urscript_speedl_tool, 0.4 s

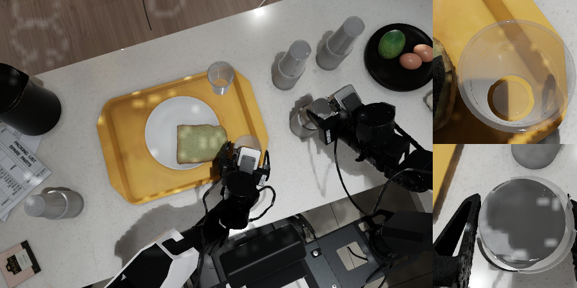R 238 705 203, -39 63 67, 86 0 51, 50. L 75 768 119, 20 52 83, 97 0 -24, 85. Camera 865, 0 99 17, 100 0 0

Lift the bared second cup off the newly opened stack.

speedl(in_tool([0.081, 0.002, -0.070, 0.00, -0.03, 0.00]), a=5) # right
rq_move(132) # right
speedl(in_tool([0.050, -0.011, -0.038, -0.02, -0.01, -0.13]), a=5) # left
rq_move(37) # left
